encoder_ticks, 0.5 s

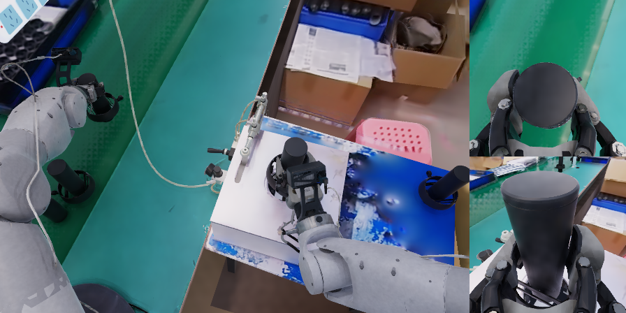R joints 34 -74 -47 -120 59 35 -54, 498 44 278, 87 50 0, 50 -87 0, 53. L joints 147 47 -87 -61 -66 -5 -3, 610 643 202, 77 32 -56, 39 -92 0, 52. Camera 116 56 911, 48 15 -87, 30 -95 0
2438,1202,1510,686,2722,2450,1433,53,3720,2587,1063,1351,1300,1993,2017,52

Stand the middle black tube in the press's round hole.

2439,1201,1508,686,2725,2448,1432,11,3893,2623,981,1490,1219,2044,2015,12
